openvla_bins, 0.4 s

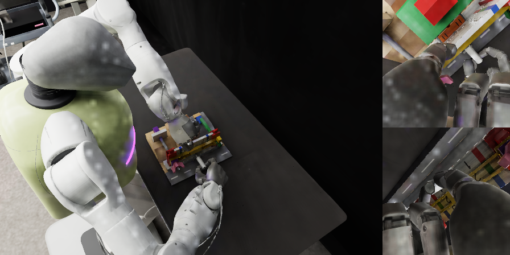R 49 155 1118, -34 -9 94, -88 39 -28, 14, tips -39 -82 196, -36 -101 195, -20 -74 103, 1 -77 96, 20 -84 87. L -9 46 1064, 35 21 91, 53 76 -38, 21, tips -44 78 198, -41 106 197, -20 74 102, 0 76 96, 18 82 86. Camera 1023, 0 -60 -80

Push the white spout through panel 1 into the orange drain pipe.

126 125 130 128 128 128 0 128 128 128 128 128 128 128 128 128 128 128 128 128 128 128 128 128 128 128 128 128 63 128 128 128 128 128 128 128 128 128 128 128 128 128 128 128
